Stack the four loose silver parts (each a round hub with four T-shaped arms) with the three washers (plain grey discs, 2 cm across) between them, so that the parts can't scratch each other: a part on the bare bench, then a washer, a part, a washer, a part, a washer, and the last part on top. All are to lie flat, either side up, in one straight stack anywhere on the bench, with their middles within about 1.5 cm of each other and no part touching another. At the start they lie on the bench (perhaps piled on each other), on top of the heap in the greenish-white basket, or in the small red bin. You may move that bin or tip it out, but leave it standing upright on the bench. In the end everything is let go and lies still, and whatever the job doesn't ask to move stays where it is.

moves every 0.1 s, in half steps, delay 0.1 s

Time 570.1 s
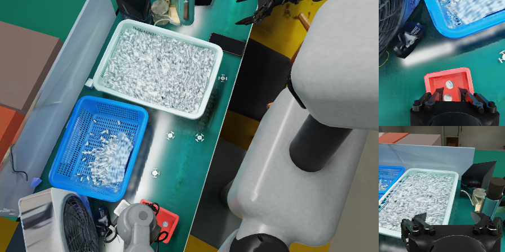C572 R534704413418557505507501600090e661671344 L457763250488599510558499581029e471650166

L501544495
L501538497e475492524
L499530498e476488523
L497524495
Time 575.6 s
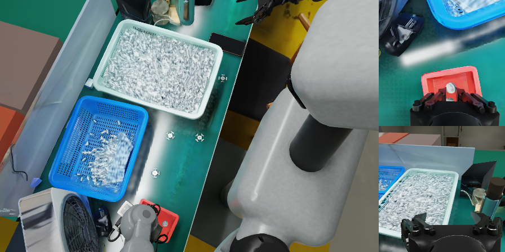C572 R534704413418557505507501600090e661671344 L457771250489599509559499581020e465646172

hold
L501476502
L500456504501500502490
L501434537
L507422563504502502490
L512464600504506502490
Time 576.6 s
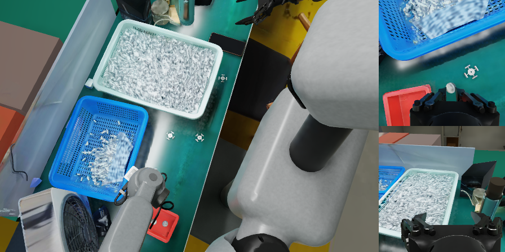C572 R534704413418557505507501600090e661671344 L462766278489599511561498580020e448641201

L502532571
L496528544500500500490
L497528523
L498522508
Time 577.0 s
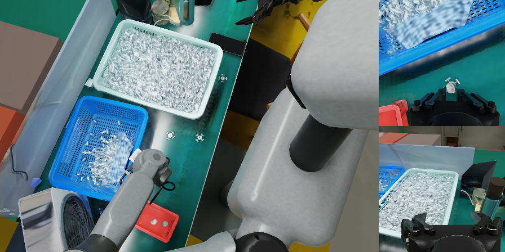C572 R534704413418557505507501600090e661671344 L463772288489599510561498579020e443646214

L499514503e499524498
L498508501e500522493
L498506501
hold
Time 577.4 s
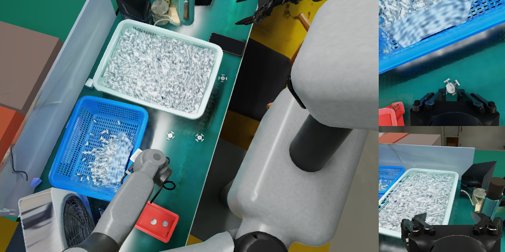C572 R534704413418557505507501600090e661671344 L463774288489599510561498579020e443649215

hold
hold
hold
L500500500498500501514
L500500500498500501513
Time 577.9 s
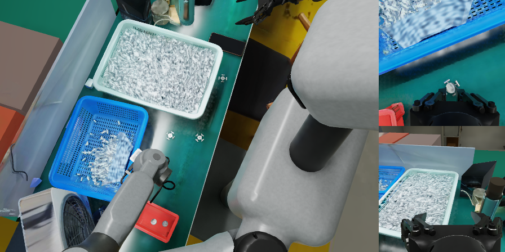C572 R534704413418557505507501600090e661671344 L462774288489599510561499579022e443649215

L501500502500500500509
hold
hold
hold
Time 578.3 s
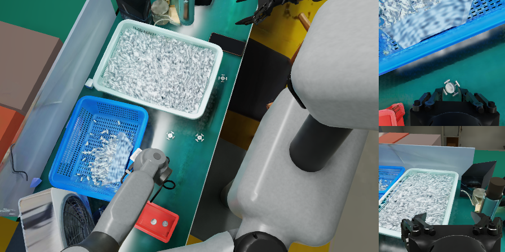C572 R534704413418557505507501600090e661671344 L462774289489599510561499579031e443649215

hold
L502482503500500500514
L503466510500500500514
L514464543505500504510
L526474571507498508500
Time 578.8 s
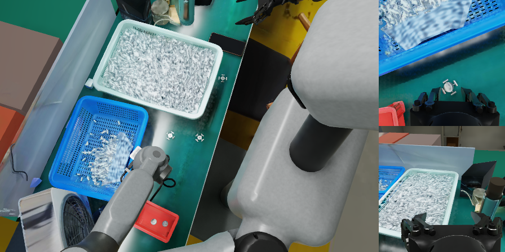C572 R534704413418557505507501600090e661671344 L463769292487599511560499580044e443648219

L542484596508498509500
L547490607509496511500e494550596
L541494601509496511500e502556590
L538496592508496509500
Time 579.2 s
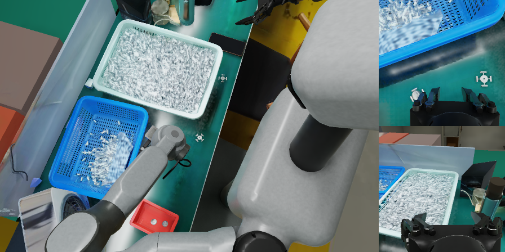C572 R534704413418557505507501600090e661671344 L472767312479597516557499582045e442653236

L528500574505496509500
L522504561504498507500
L511514535
L504518519
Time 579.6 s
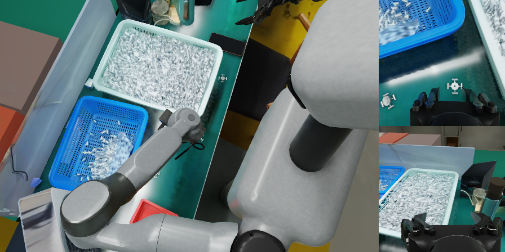C572 R534704413418557505507501600090e661671344 L477768325475595518556499583045e443658248

L499512505
L499504503
hold
hold
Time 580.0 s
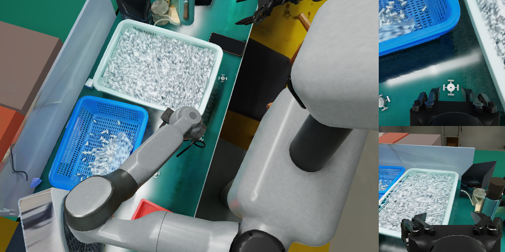C572 R534704413418557505507501600090e661671344 L476769325474595518556499583045e444660251

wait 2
L500510500
L500520500501498502500
L501524497
L502522499
L499516498
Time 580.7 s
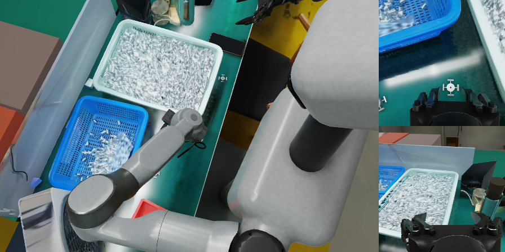C572 R534704413418557505507501600090e661671344 L477773325474595518555499583045e444662251

L500512500
L500508500
L500506500
hold
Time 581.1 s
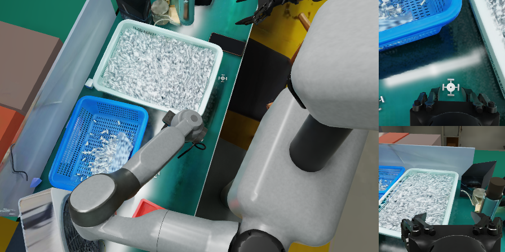C572 R534704413418557505507501600090e661671344 L477775325474595518555499583045e445663252

hold
hold
hold
L498500501500500500476
L500500500500500500476
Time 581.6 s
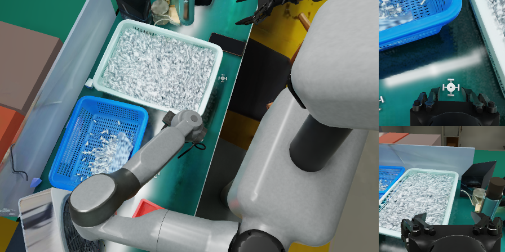C572 R534704413418557505507501600090e661671344 L476775325474595518555499583038e445664252

L500500500500500500483
L500500500500500500488
L500500500500500500488
L500500500500500500488
L500496500
L500490500
L500480500
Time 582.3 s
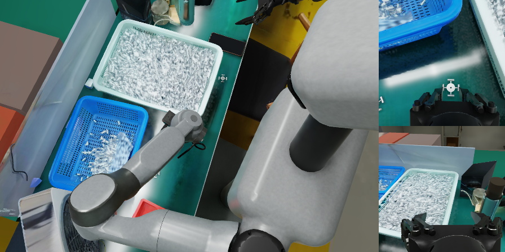C572 R534704413418557505507501600090e661671344 L477775325474595518555499583033e444663252

L500472500
L499482498
L499494498
hold
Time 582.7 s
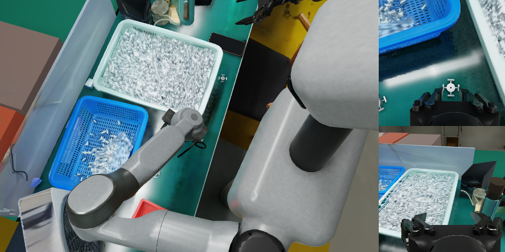C572 R534704413418557505507501600090e661671344 L477771326473595519555499583033e444661251

hold
L495490487
L490482476499502498490
L481484448500508500490
L474490429500514500490
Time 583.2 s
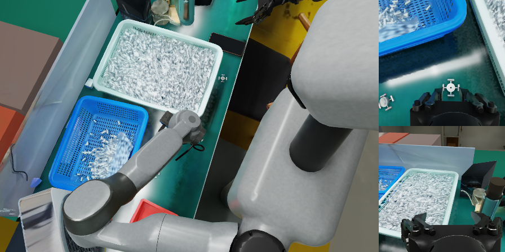C572 R534704413418557505507501600090e661671344 L474769321474595520557499582033e443658243

L470496406499520498490
L465496398500526500490
L467498401498524501490
L473500411499520498490
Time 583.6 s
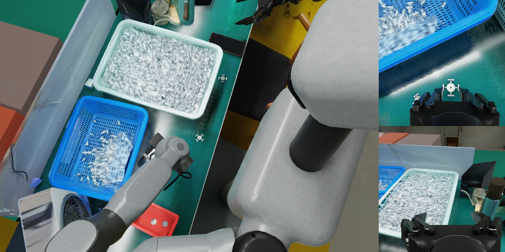C572 R534704413418557505507501600090e661671344 L467768301478595523570499571033e442651223

L477502430500514500490
L481506439498508501490
L493514465500506500490
L494520482500504500490
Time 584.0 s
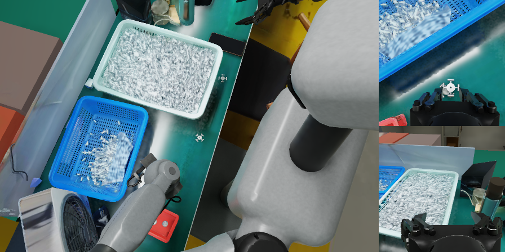C572 R534704413418557505507501600090e661671344 L463770290479595525576499565033e444647210

L499518494
L498514497
L499510498
L500506500
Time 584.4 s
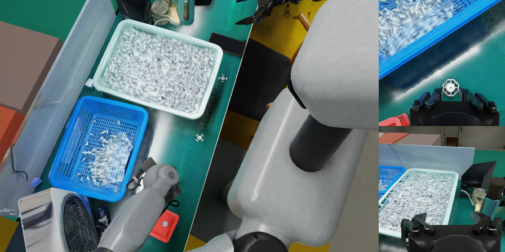C572 R534704413418557505507501600090e661671344 L463772289480595525577499564033e444648209

hold
hold
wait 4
L500500500500500500514
L500500500500500500513
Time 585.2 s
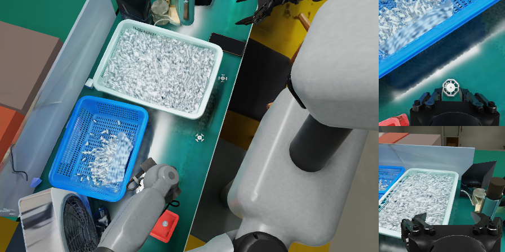C572 R534704413418557505507501600090e661671344 L463773289480595525577499564035e444648209

L500500500500500500510
hold
hold
hold
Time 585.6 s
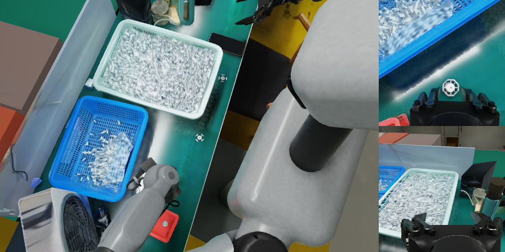C572 R534704413418557505507501600090e661671344 L463773289480595525577499564044e444648209

hold
L500484496500498500484
L500466493497496499484
L507450465492488498489
L512444442489480497500
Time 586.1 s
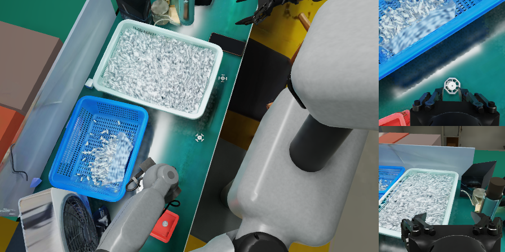C572 R534704413418557505507501600090e661671344 L463767285479596521573501568030e446645204

L521450413486474492500
L524456395486470488500
L527472384491474484500
L529484383494476482500
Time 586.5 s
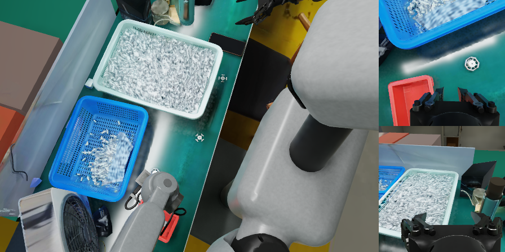C572 R534704413418557505507501600090e661671344 L467759264484598508558502581030e456642187

L531502396497480483500
L531512410499482487500
L523530437499486491500
L515544463500490496500
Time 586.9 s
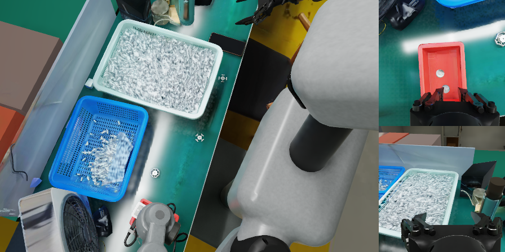C572 R534704413418557505507501600090e661671344 L472762245493600505547499588030e471646166

L507542480499494498500
L506536490
L501518497
L502506496
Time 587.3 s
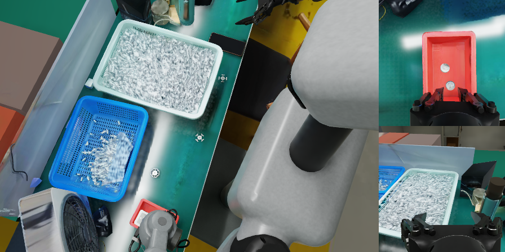C572 R534704413418557505507501600090e661671344 L473769243494600505545499589030e472648165

hold
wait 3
L500512500
L500524500
L501526497
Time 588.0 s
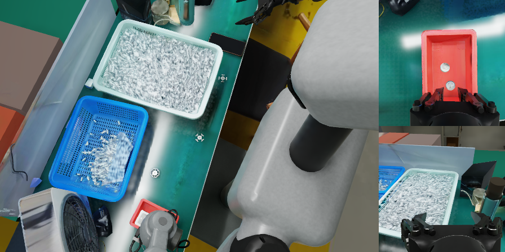C572 R534704413418557505507501600090e661671344 L473771243494600505545498589030e470648166

L501522497
L502516499
L500512500
L500508500
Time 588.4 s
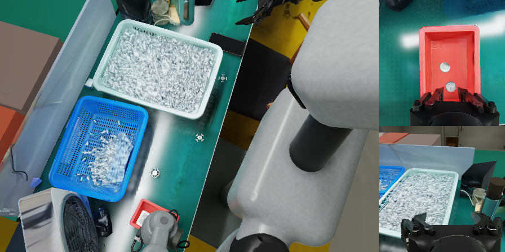C572 R534704413418557505507501600090e661671344 L474775243494600505545499589030e467648169

L497506499
hold
hold
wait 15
L497504499500498500479
